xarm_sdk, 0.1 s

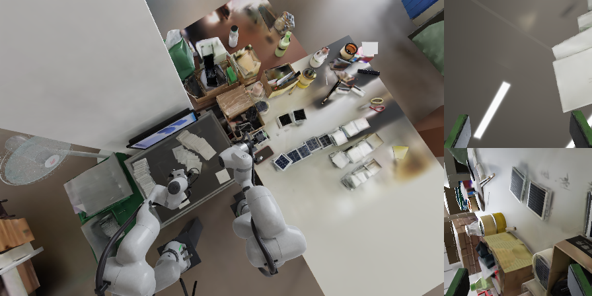R 394 -600 282, 6 -89 -45, -3 45 -89, 91. L 396 -41 69, 6 -9 -99, 57 -82 10, 91. Camera 319 -275 1364, 13 -7 -99, -49 -87 0
right.set_servo_cartesian([393.7, -600.5, 281.6, -116.9, 0.3, -176.3])
right.set_gripper_position(850)
left.set_servo_cartesian([396.0, -41.3, 69.3, 174.1, 0.2, 34.9])
left.set_gripper_position(850)

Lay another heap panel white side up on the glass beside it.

right.set_servo_cartesian([393.6, -600.4, 281.4, -116.9, 0.3, -176.3])
left.set_servo_cartesian([423.5, -74.6, 62.5, 173.6, -0.7, 43.2])
